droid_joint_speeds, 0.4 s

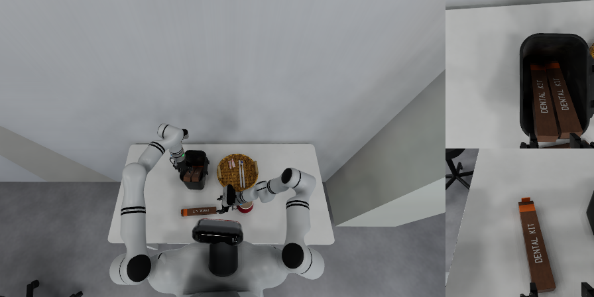R joints 77 88 -20 79 54 15 209, 294 -1 76, 5 61 -79, 99 -10 -1, 57. L joints -91 -82 157 34 68 84 -200, 432 160 246, -5 0 -100, -14 -99 0, 46. Camera -28 -29 1269, 49 0 -87, -5 -100 -2

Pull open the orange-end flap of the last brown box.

[0.05, 0.11, -0.12, -0.15, -0.06, 0.18, 0.04, 0.07, 0.00, 0.00, 0.00, 0.00, 0.00, 0.00, 0.00, 0.25]
